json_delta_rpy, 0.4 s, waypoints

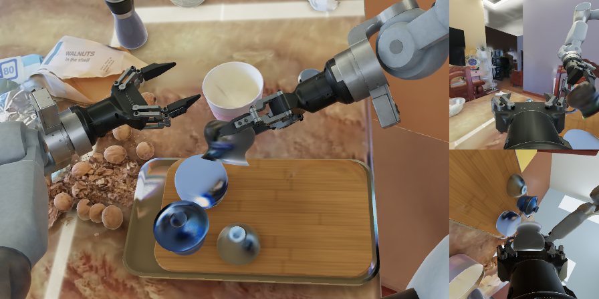R 447 159 171, 7 92 -38, -42 37 83, 74. L 579 198 177, 26 -96 -8, -97 -26 0, 85. Camera -42 226 853, 56 -6 -82, -27 -96 -11

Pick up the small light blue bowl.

{"right": {"position": {"x": -18.5, "y": -28.8, "z": -10.9}, "rotation": {"roll": -10.5, "pitch": -24.9, "yaw": 21.7}, "grip": 0.32}, "left": {"position": {"x": 24.7, "y": -106.7, "z": -47.2}, "rotation": {"roll": 28.5, "pitch": 4.8, "yaw": -7.1}, "grip": 0.86}}
